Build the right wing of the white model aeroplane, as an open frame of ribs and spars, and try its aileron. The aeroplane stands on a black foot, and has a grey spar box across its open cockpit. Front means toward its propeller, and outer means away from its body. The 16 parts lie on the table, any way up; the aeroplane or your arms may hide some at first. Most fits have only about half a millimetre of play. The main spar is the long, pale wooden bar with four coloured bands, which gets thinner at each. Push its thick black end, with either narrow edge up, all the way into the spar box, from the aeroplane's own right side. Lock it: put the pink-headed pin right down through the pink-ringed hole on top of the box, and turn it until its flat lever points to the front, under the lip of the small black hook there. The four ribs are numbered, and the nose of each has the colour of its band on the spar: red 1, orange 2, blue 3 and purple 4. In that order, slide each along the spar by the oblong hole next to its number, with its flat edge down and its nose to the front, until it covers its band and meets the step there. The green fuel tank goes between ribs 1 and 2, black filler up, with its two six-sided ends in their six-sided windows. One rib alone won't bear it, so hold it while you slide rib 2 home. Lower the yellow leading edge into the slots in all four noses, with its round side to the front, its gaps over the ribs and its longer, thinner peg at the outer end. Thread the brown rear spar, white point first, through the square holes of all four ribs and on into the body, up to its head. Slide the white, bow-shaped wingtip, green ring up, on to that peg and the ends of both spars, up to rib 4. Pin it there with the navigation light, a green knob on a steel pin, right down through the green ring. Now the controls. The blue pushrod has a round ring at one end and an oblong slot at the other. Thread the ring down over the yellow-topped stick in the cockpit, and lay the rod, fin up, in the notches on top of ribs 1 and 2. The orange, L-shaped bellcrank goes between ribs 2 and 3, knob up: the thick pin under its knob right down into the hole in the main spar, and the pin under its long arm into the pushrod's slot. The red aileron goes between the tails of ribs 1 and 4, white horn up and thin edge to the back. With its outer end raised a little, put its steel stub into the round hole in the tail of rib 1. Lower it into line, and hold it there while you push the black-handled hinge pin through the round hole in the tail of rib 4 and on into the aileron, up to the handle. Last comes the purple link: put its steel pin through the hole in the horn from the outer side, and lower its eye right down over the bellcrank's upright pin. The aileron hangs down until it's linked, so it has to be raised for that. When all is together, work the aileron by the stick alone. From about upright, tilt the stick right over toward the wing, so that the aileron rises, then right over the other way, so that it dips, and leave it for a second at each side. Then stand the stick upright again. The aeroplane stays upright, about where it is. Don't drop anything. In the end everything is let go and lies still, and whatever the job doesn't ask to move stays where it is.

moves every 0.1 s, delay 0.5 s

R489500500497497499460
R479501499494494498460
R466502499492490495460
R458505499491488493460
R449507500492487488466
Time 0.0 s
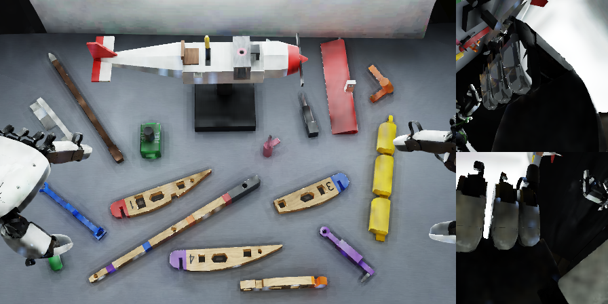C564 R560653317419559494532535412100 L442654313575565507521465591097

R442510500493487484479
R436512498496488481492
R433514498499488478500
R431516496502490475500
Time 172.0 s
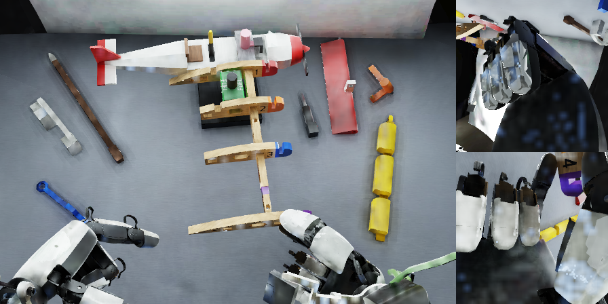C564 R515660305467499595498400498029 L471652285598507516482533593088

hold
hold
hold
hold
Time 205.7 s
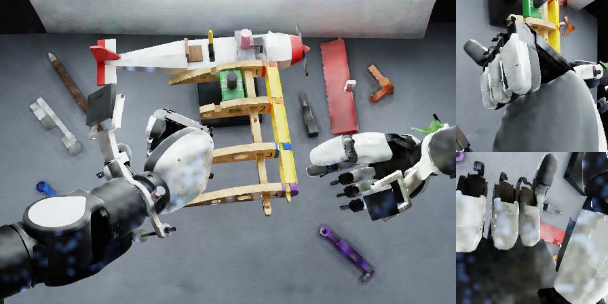C564 R526659327409502541497400497029 L464651330464589527589524539028

L495521507496497492500
L497518505497497494500
L500511503498498497500
L501505501
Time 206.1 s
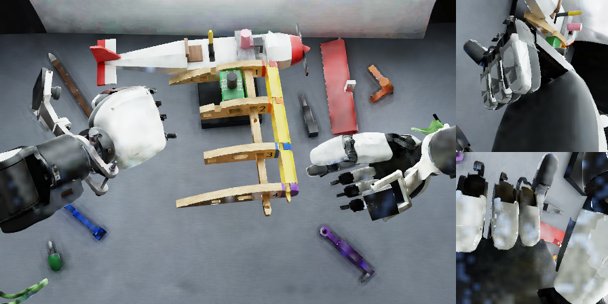C564 R526659327409502541497400497029 L453662339488599507585507552028

L502501500
hold
hold
hold
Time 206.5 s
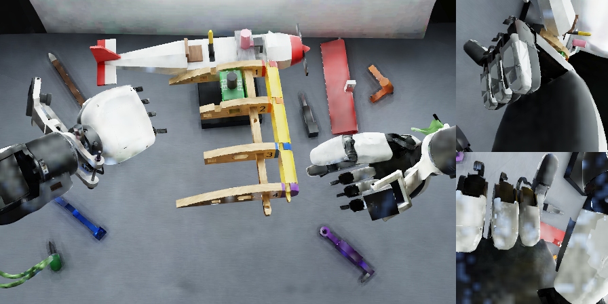C564 R526659327409502541497400497029 L450671342500600500583500556028

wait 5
L500508501
L500516501
L501521499
L502521499
L503517499
L501513500
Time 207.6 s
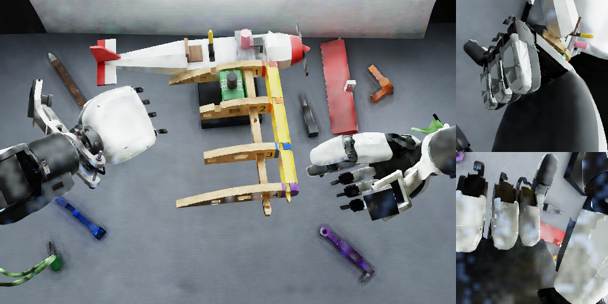C564 R526659327409502541497400497029 L450672342501600499582500557028

L501509500
L500507500
L500504500
L500503500
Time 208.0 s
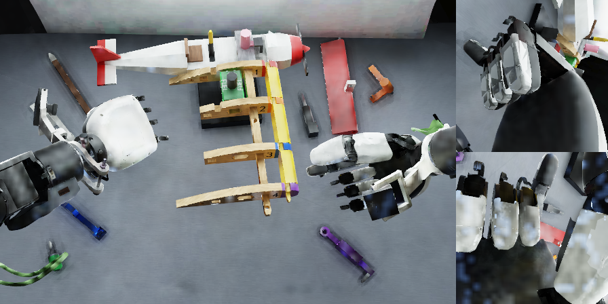C564 R526659327409502541497400497029 L450678342501600499582500557028

L501502500
L501502499
L501502499
L501502499
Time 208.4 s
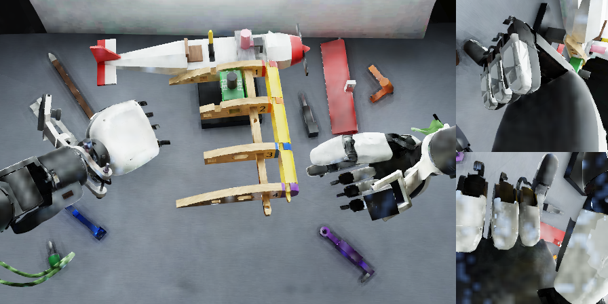C564 R526659327409502541497400497029 L450682342501600499582500557028

L500502499
L500502499
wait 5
L501503500500500500474
L501505500500500500474
L502503499500500500486
L501502498500500500492
L500502498499500500492
L499501498499500500492
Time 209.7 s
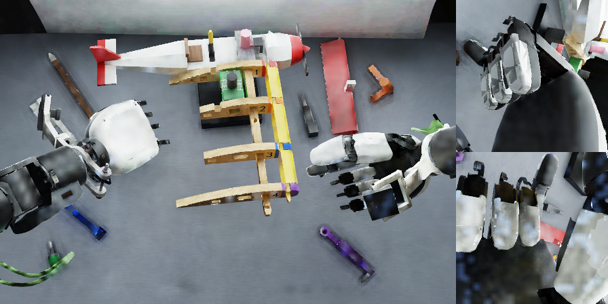C564 R526659327409502541497400497029 L450682343501600499582499557023

L499501498
L499501499
L498501499
L498501499
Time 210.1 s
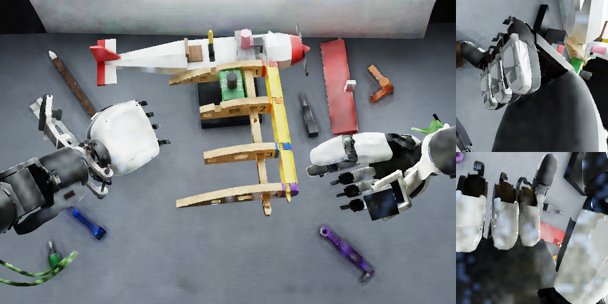C564 R526659327409502541497400497029 L450682343501600501582499557013

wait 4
R499493500497504503490
R497487500494509506490
R497478499491515509494
R497473498489518510500
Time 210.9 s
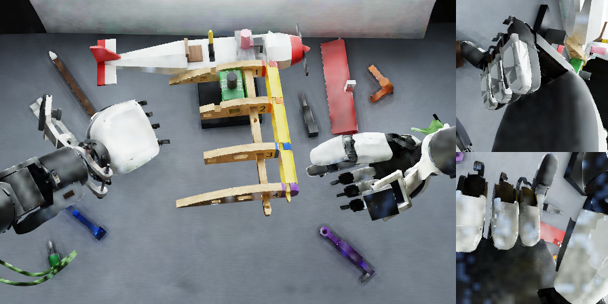C564 R526659327409502541497400497029 L450682343501600500582499557013

R497468498487521512500
R496465499485524514500
R493465498484525515500
R491467497484524516500
